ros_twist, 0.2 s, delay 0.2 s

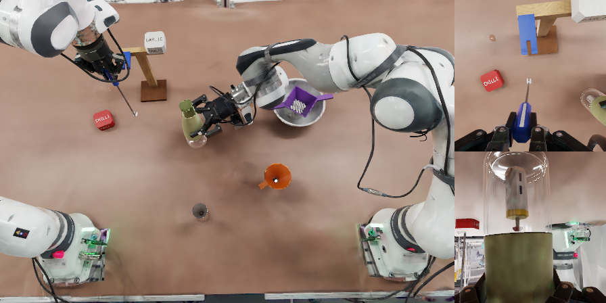R 333 140 136, -38 89 -23, -92 -40 0, 68. L 417 343 308, -1 1 -100, -3 -100 -1, 18. Camera -82 9 1055, 33 0 -94, -1 -100 -1

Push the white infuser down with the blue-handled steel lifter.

right_twist: {linear: {x: 0.000, y: 0.000, z: 0.000}, angular: {x: 0.00, y: 0.00, z: 0.00}}
right_gripper: {position: 0.028}
left_twist: {linear: {x: 0.038, y: -0.012, z: -0.006}, angular: {x: 0.01, y: 0.00, z: 0.01}}
left_gripper: {position: 0.000}
